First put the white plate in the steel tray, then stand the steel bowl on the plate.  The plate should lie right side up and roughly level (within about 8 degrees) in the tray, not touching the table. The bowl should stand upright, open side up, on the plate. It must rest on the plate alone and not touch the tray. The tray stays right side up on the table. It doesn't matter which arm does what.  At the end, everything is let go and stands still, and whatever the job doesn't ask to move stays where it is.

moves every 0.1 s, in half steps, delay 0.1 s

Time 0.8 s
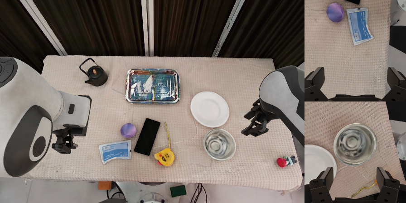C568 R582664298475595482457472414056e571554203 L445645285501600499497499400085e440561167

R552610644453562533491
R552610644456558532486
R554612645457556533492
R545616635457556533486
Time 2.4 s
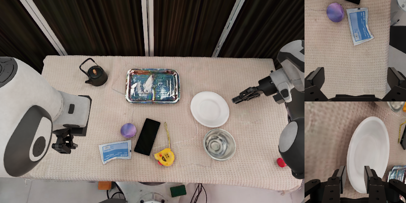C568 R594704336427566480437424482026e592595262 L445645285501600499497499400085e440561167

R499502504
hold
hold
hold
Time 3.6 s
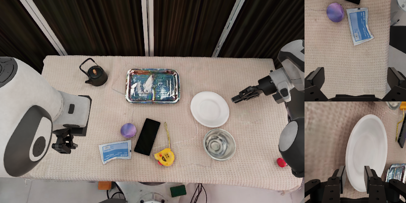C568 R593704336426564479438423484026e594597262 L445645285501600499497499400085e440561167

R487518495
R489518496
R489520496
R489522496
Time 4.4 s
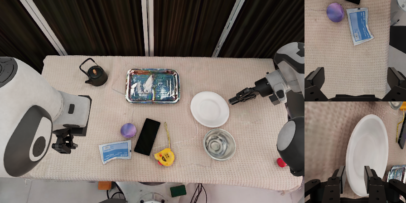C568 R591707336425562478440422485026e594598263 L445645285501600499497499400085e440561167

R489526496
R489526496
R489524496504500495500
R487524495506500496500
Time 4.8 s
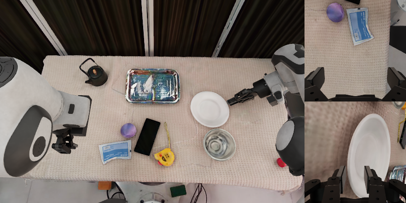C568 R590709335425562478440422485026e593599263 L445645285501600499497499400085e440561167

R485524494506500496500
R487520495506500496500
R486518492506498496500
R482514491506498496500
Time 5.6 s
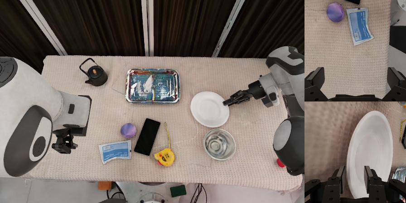C568 R586712335425562478440422486026e592599264 L445645285501600499497499400085e440561167

R489504489506500496500
R493502489506500496500
R495500490506500496473
R497498492506498496473
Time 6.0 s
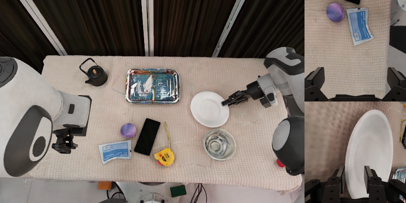C568 R585713335425562478440421486025e592599264 L445645285501600499497499400085e440561167

R497498492506498496476
R495498490506498496486
R497502490503498497493
R497508490501500496493
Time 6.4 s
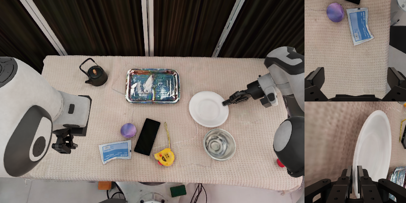C568 R584711335425563480439422484006e591597263 L445645285501600499497499400085e440561167

R499512491501500498494
R500500500
R500500500
hold
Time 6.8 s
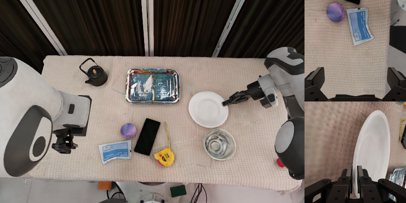C568 R584710334425564481439423484006e590595262 L445645285501600499497499400085e440561167

hold
R502504501
R504504501
R504504501
R511486504
R518468505
R527440508
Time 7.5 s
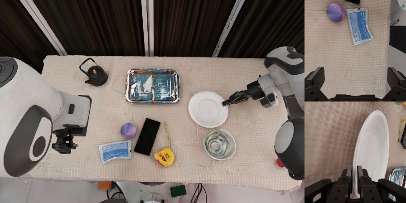C568 R584710334426564481438423483006e590594262 L445645285501600499497499400085e440561167

R532412510499502502494
R495394519497506503494
R453384527496512505494
R393404540493514506494
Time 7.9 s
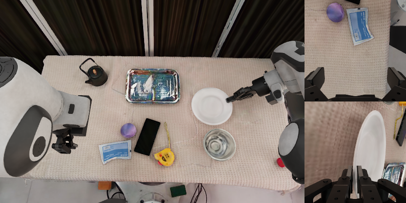C568 R586701336426565483437424483006e589590260 L445645285501600499497499400085e440561167

R347430547493516508494
R323458550493516508494
R318478551493518506494
R323486550495520507494
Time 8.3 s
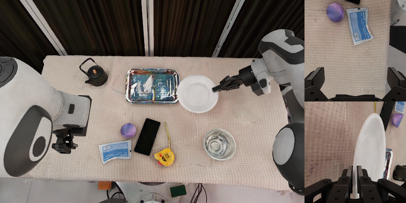C568 R565693344424563487438423487005e582585258 L445645285501600499497499400085e440561167

R330484553495520507494
R339492552495520509494
R346500555495520509494
R375522549495520509494
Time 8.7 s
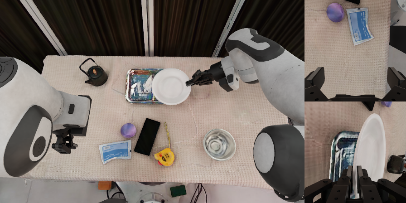C568 R537694352422562492438422492006e573585260 L445645285501600499497499400085e440561167

R399542545495520509494
R437546536495516509494
R463542531495514509494
R485520528496510509494
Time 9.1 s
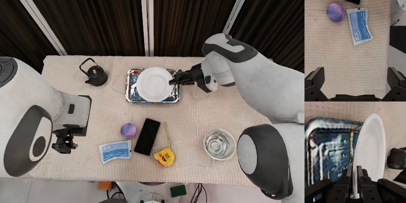C568 R521701355421562497438421497006e568588262 L445645285501600499497499400085e440561167

R493500529497506507494
R495484530499504508494
R495478530501504509494
R494480528499504508494
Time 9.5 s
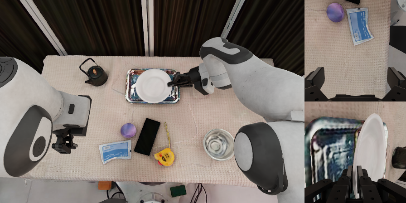C568 R521705355421561498439421499006e567590264 L445645285501600499497499400085e440561167

R494482526499504508494
R496484522499504508494
R497490514497502507494
R498494506498500506494
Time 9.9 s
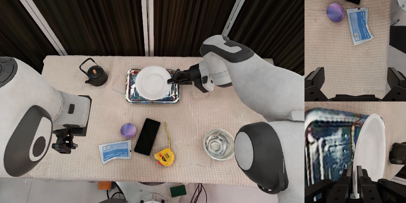C568 R520703358420560500440420499006e568591264 L445645285501600499497499400085e440561167

hold
hold
R498498495
R499498497
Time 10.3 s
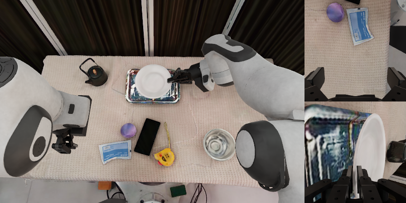C568 R520703359419558500442419500006e569592265 L445645285501600499497499400085e440561167

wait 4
R501512498
R499524497
R499534497
R498542499
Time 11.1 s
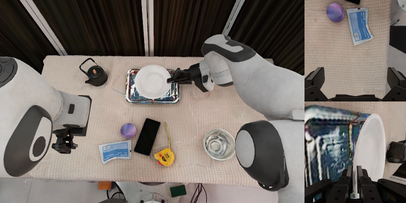C568 R520703358419558499442419501006e569593265 L445645285501600499497499400085e440561167

R497540503
R497536507
R499530508
R498528510
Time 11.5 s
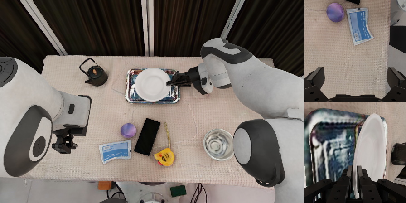C568 R520708357418558498442418503006e569595267 L445645285501600499497499400085e440561167

R499522508507500498494
R499516508507500498494
R501512509507500498516
R500510511507500498516
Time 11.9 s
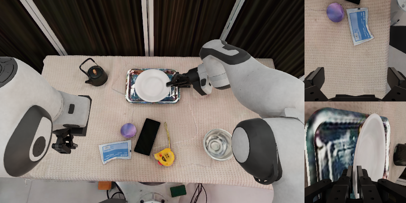C568 R520710357418558497442418503006e569597267 L445645285501600499497499400085e440561167

R501508509507500498516
R501510509507500498507
R500510506505500498500
R500506506
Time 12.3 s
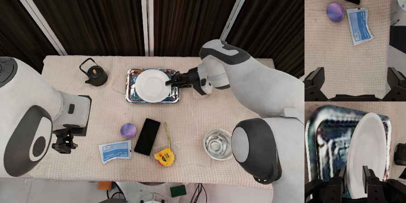C568 R520710358419558498442419501022e569597268 L445645285501600499497499400085e440561167

R499504504
hold
hold
hold
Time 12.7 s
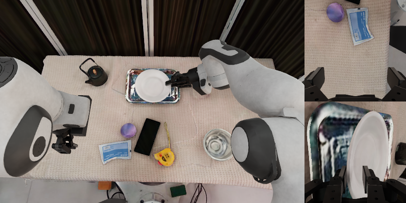C568 R520711359419558499442419500022e569597268 L445645285501600499497499400085e440561167

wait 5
R513490499
R528478500
R541454499501494496500
R551430496505490493500
R563392481508472484505
R569364464512456475505
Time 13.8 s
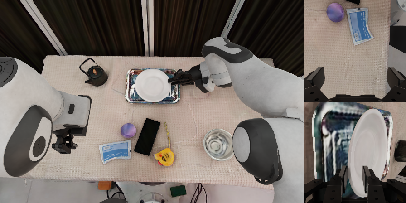C568 R523707361420560499440420497023e569595267 L445645285501600499497499400085e440561167

R592376426514448469506
R612400391513446466500
R628440356514446464500
R635470331511446466500
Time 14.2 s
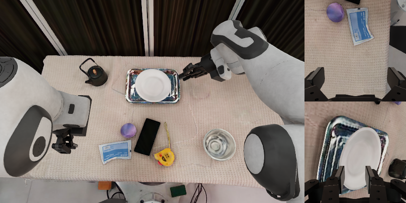C568 R536691356431572488432431475029e570585260 L445645285501600499497499400085e440561167

R635484318511446466505
R632486315512446468505
R632482317512446468506
R630480321515448467500
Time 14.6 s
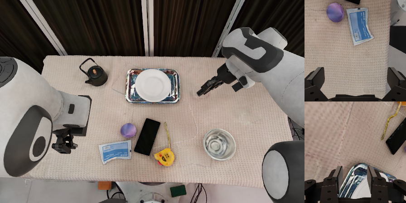C568 R555690336449583478432445451035e571574249 L445645285501600499497499400085e440561167

R627490324517450468500
R622502326517450468500
R594524349516452470500
R569540374515454472500
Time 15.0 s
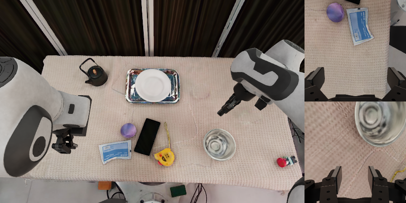C568 R574690316469592475440461430037e572564236 L445645285501600499497499400085e440561167

R539544410513462477500
R518542436509470482500
R508524456504482489500
R506508466501488492500
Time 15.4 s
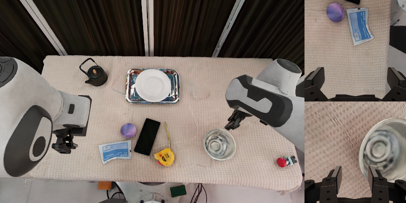C568 R580698306483596477450472418037e571561231 L445645285501600499497499400085e440561167

R508498473500494494500
R511494476500496496500
R509492476
R510492474
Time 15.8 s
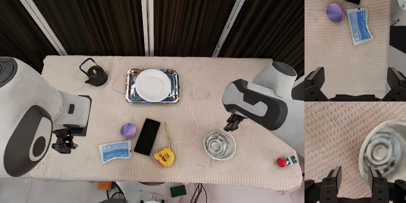C568 R580699305485596477451473417037e571561230 L445645285501600499497499400085e440561167

R509492476
R507494481
R506496489
R503498497
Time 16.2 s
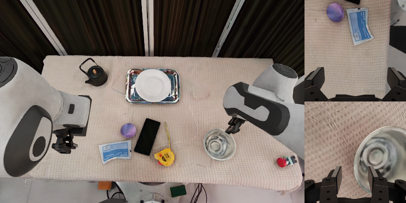C568 R581698302487596477452473416037e571560228 L445645285501600499497499400085e440561167

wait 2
R499504502
R499504502
R499504502
R499504502
R499504502
R499504502
R499504502
R499504502
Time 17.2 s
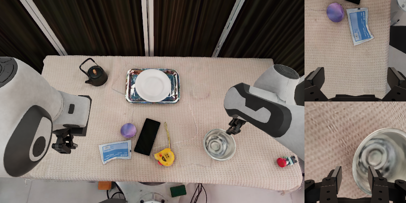C568 R581698302487596477452473416037e571560227 L445645285501600499497499400085e440561167

hold
hold
hold
hold
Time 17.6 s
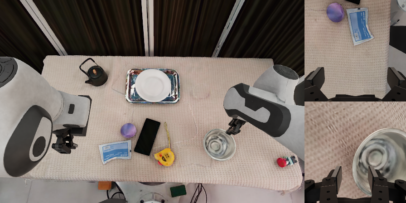C568 R581698302487596477452473417037e571560228 L445645285501600499497499400085e440561167

R499498504
R499498504
R497512501
R496526499
R494540493
R491550490
R488552487
R488548487
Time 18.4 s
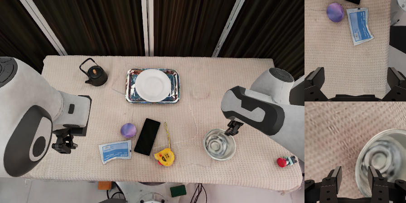C568 R581703302488597477452474416037e571561231 L445645285501600499497499400085e440561167

R488542487
R487536489
R488524491
R488514493
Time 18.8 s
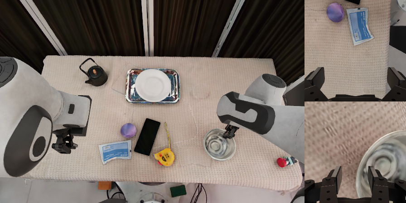C568 R581709300489596476452474416037e570563235 L445645285501600499497499400085e440561167

R489504496502502505463
R491500496502500505463
R491500496502500505466
R491500496502500505476
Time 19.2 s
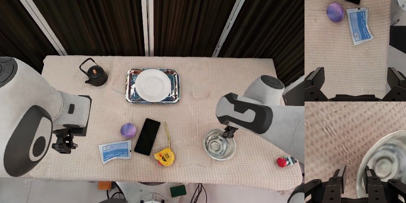C568 R581711300489596476452474417020e570564236 L445645285501600499497499400085e440561167

R491500496502500505485
R495500496501498503491
R497502492501498503493
R498502493501498503493
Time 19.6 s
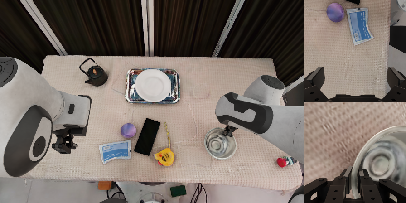C568 R580710300488597477451474417007e570564235 L445645285501600499497499400085e440561167

R498502493501498503493
R498502493
R498502493
R498502493
R498502493
R498502493
R498502493
